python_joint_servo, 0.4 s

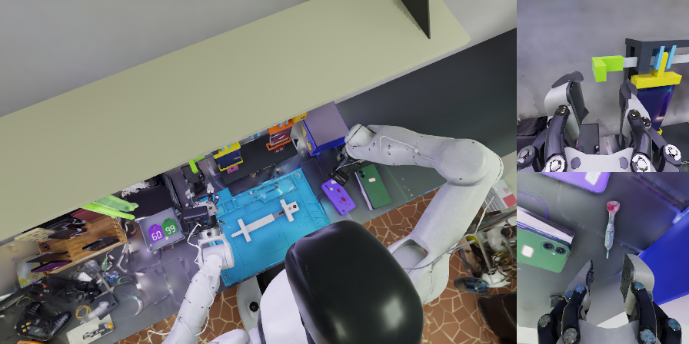R joints 50 -47 -80 -103 -60 -43 9, 381 -382 81, 3 -9 -100, 90 43 -1, 35. L joints 81 -49 -56 -124 60 36 7, 472 165 314, 95 -18 26, -19 -98 0, 40. Camera 190 89 1228, 24 -11 -96, -41 -91 0
right.servo_j([0.872, -0.822, -1.389, -1.791, -1.039, -0.748, 0.150])
right.gripper.move(0.035)
left.servo_j([1.406, -0.859, -0.975, -2.172, 1.055, 0.622, 0.115])
left.gripper.move(0.040)

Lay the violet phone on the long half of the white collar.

right.servo_j([0.918, -0.887, -1.464, -1.830, -1.247, -0.713, -0.090])
right.gripper.move(0.036)
